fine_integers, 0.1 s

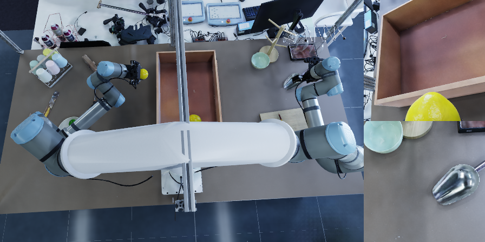R 490 -787 241, 17 5 -99, -3 -100 -5, 88. L 577 205 300, 31 -49 -82, -89 14 -43, 63. Camera -170 -5 1633, 31 -1 -95, -6 -100 0
49016,-78744,24136,-30806,560,-2564,8755,57665,20468,30011,18019,-23300,9363,6255

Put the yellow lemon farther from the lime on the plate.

49018,-78744,24139,-30807,559,-2565,8760,56744,31316,24534,19899,-22650,7695,2213
